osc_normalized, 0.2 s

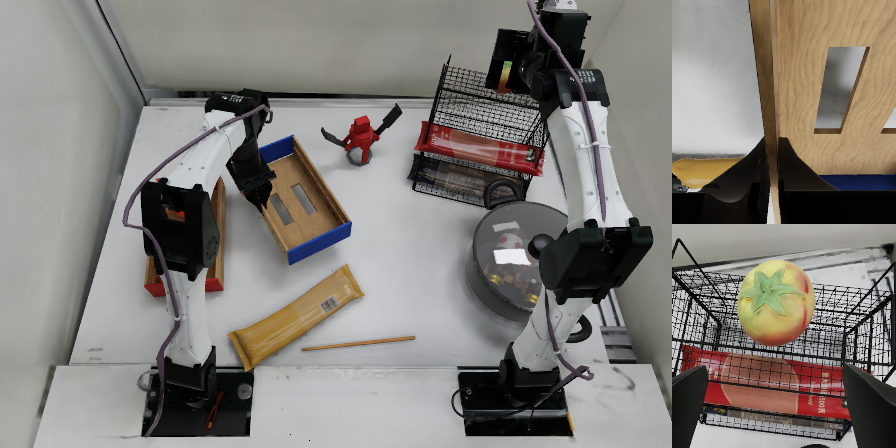R 525 -311 326, 86 -14 -49, -16 -99 0, 87. L 369 204 109, -2 2 -100, 49 -87 -3, 5. Camera -155 46 951, 49 -1 -87, 0 -100 1

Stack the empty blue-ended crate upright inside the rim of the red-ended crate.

[0.000, 0.000, 0.000, 0.000, 0.000, 0.000, -1.00, 0.003, 0.014, 0.006, 0.000, 0.000, 0.000, 1.00]
